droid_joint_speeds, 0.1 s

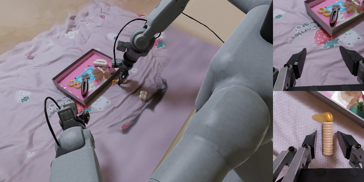R joints 32 65 -102 89 121 -23 21, 528 -45 14, 28 19 -94, 58 -81 0, 39. L joints -45 -5 110 -114 -77 8 -1, 479 281 139, 64 -37 -67, -50 -86 0, 60. Camera 18 476 858, 37 -49 -79, -79 -61 0

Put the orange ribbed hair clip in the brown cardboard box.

[0.00, 0.00, 0.00, 0.00, 0.00, 0.00, 0.00, 0.65, 0.00, 0.00, 0.00, 0.00, 0.00, 0.00, 0.00, 0.40]
